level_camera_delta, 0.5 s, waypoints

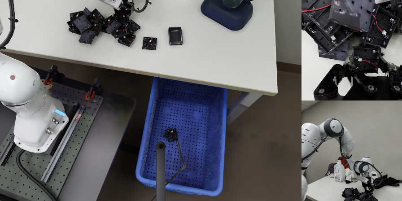R -137 804 778, 0 100 0, -84 0 54, 58. Camera 831, 0 92 39, 100 0 0

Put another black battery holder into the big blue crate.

R500446500499500499460
